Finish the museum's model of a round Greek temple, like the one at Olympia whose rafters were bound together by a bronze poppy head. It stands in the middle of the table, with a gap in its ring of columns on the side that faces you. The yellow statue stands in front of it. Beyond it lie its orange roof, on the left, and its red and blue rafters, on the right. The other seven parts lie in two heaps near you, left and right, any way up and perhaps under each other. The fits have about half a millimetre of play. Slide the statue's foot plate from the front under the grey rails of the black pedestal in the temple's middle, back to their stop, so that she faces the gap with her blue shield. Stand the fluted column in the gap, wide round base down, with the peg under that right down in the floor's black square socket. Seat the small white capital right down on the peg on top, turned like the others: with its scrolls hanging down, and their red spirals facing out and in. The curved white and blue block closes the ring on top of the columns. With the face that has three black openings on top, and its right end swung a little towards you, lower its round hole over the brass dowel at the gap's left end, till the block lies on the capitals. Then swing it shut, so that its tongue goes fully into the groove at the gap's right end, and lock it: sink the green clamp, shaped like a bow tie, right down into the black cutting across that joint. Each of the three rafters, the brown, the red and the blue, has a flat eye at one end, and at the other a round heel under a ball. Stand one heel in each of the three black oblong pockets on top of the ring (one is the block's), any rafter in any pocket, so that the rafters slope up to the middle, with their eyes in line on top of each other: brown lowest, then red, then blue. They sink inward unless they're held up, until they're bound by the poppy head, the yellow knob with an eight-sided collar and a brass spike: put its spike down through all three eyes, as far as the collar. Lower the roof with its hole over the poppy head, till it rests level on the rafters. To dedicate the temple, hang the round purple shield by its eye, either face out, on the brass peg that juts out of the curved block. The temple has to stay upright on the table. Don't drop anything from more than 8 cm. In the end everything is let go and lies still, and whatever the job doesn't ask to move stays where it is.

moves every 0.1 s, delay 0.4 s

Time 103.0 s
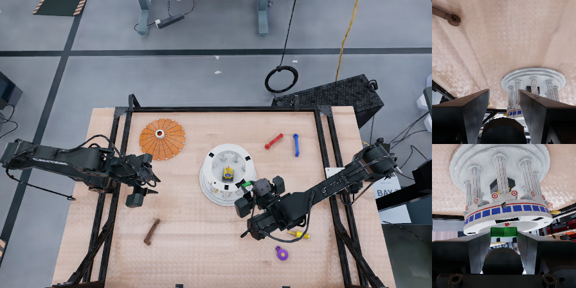C566 R525720315453557567415490449034 L449726313559580489509507599038

R496502502504499499490
R496502502504499499490
R496502502504499499490
R496503503504500499490
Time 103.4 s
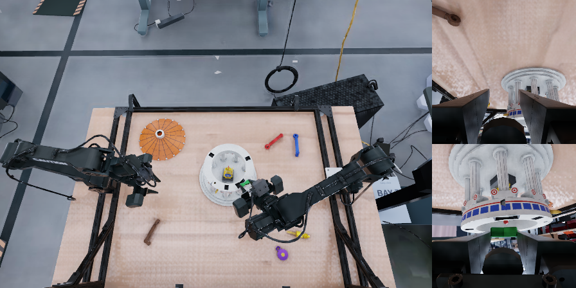C566 R524721316453555569415494447034 L449726313559580489509507599038

R497503502504500499490
R497502502503499499490
R498500501
hold
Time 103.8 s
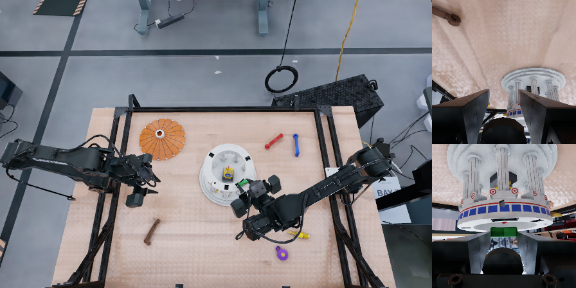C566 R522722317453552571416498446034 L449726313559580489509507599038

hold
hold
hold
hold
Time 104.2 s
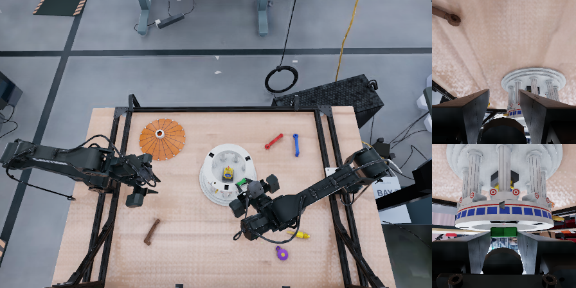C566 R522722317453551572416501445034 L449726313559580489509507599038

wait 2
R500502500
R499505500499501501490
R500506501
R500506500
R500504501
R500505501
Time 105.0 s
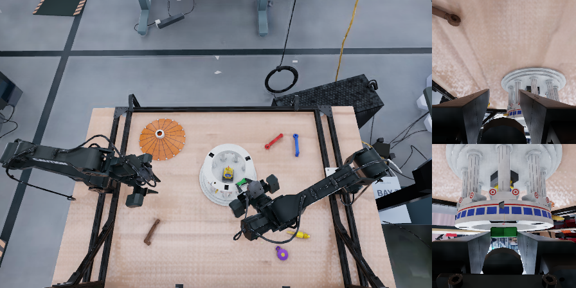C566 R521723317453551572416500445034 L449726313559580489509507599038

R500506500
R501506500
R500503500
hold
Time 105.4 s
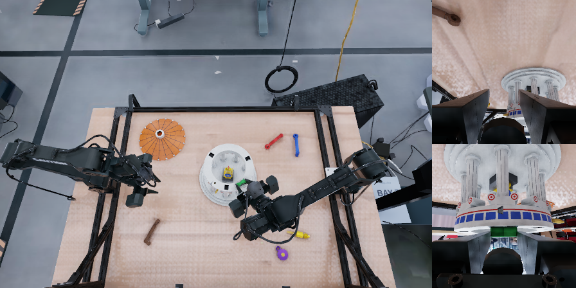C566 R521724317453551572416499446034 L449726313559580489509507599038

hold
hold
R500501500499500500514 L498503496495495505500
R500501500499500500512 L497505492491490509500
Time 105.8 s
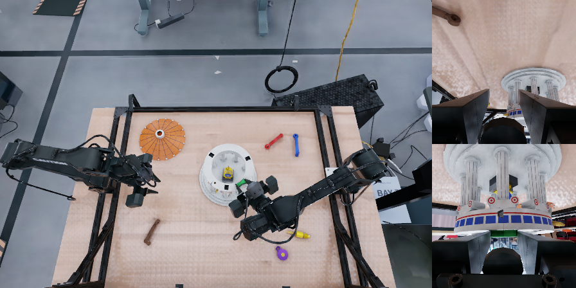C566 R521725317453550572416499446034 L449726313559580489509507599038

R500501500500500500510 L497506490490487511500
L496507491491488511500
R504498496 L497505493494490509495
R506495492 L498504495495492507495
R507492489 L498503494496494505500
R506490489 L499504495496494505500
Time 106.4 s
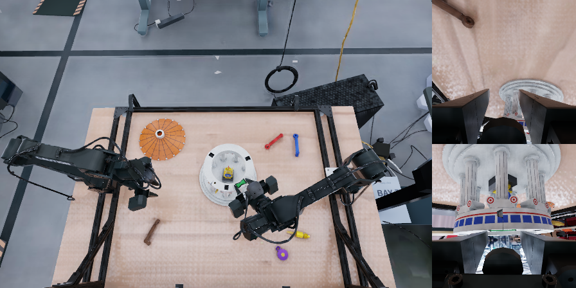C566 R521725317453550572416498446043 L447728310550586487492519598038

R504492493 L499502497498496504500
R507495495498498497500 L499502497498495504500
R511497496496497494500 L498503495498494505500
R514497495496496493500 L498504494497492506500
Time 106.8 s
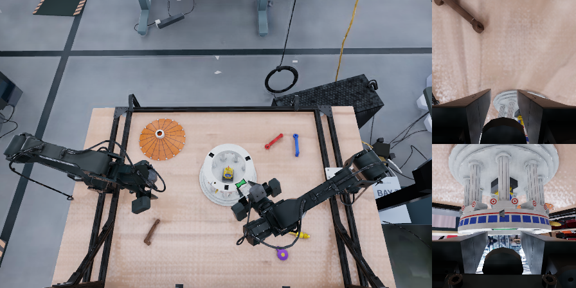C566 R524724314453551572416500446043 L446730308544589487481523595033

R512497496497496494500 L499503495497493505500
R512498498495495494500 L499503495497492506500
R513500500494493492500 L498504494497491507500
R514501501494492491500 L497505494497490507500
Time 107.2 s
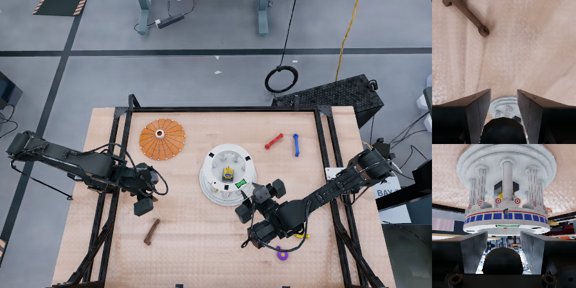C566 R528722312455557568418503443043 L446731306538591488471525592033

R514500501495491492500 L497505494498490507495
R514500500494491494500 L498505493498490507495
R514501500494491494500 L498505493499489508500
R514500500495490494500 L498504493499489507500
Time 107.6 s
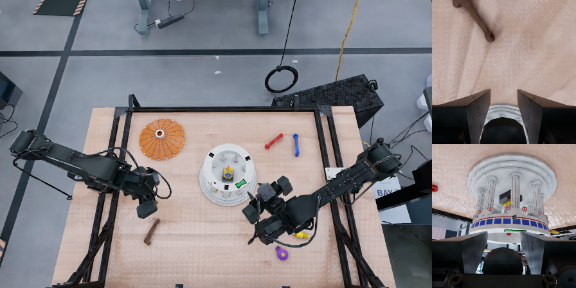C566 R534723311456567560424507436043 L445733304532594488458525587033

R514500500495489495500 L497504493499489507500
R513500500495489496500 L497505494499489507500
R513500501495488497500 L497505494500489507500
R514501501495488497500 L498505493501489506500
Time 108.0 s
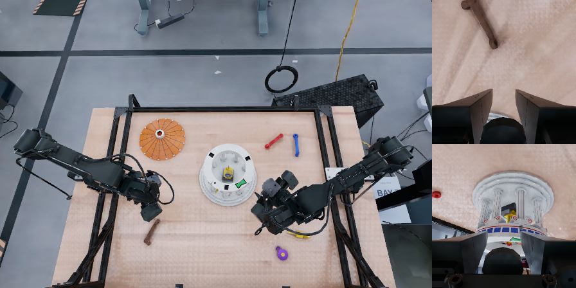C566 R540723311456576548433509426043 L444735301524597491443521579029

R513500500495488498500 L498504493501489506500
R513500500495488499500 L498504493501489506500
R514500500496487499500 L498505493501489506500
R513500500497487500500 L498505494502489505500
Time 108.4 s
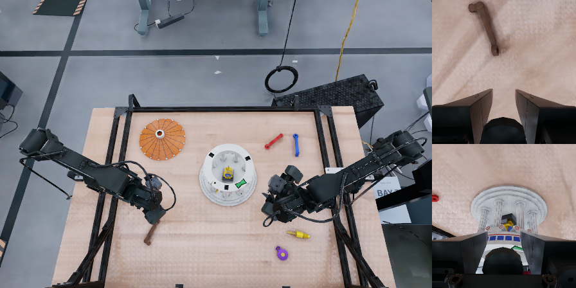C566 R545724311454581535447506415043 L443737299516599494430515570029

R511500500497488501500 L498504494502489505500
R510500501497489502500 L498504494502490504500
R509500500498490501500 L498504495502491504500
R508500500498491501500 L498503495502493504500
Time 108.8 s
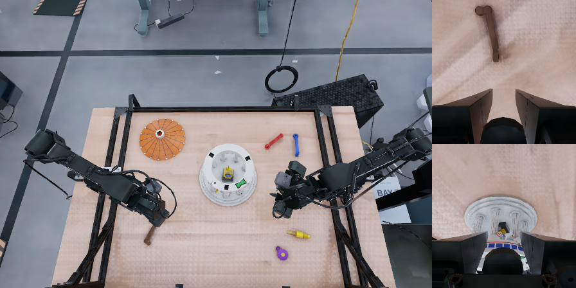C566 R551724311451584521463502407043 L442739296508600498419508558029

R504499500499495501500 L500501497501496502500
R504499501499496502500
R505498500499495502500
R506498501499494502500
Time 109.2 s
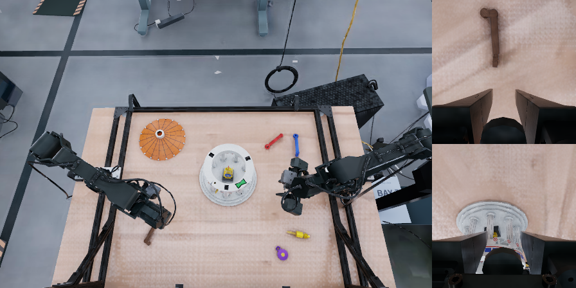C566 R555725311447584511476498403043 L441740294502600502412501548029

R505499500500493502500
R505500501500494502500
R504500501499495502500
R503499500499497501500
